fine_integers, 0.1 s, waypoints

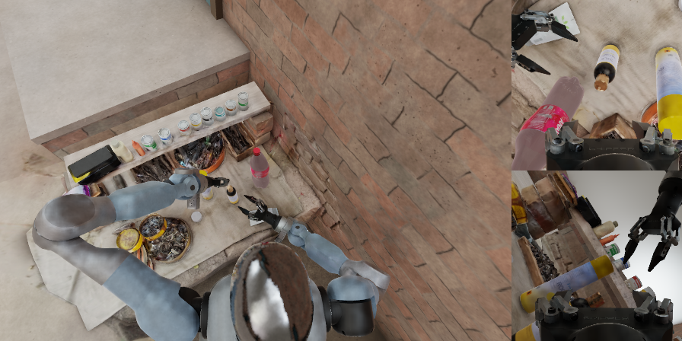R 437 62 170, 52 84 17, 31 -36 88, 83. L 507 147 267, 44 -34 -83, 25 94 -24, 75. Camera 15 27 1350, 44 -3 -90, -5 -100 1
43740,6204,17003,9740,17324,23467,8319,50749,14712,26652,2534,26030,-4150,7476

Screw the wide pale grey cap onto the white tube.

43424,5113,16696,2037,20509,21347,8420,46777,18076,22878,-5263,25221,-5266,7582
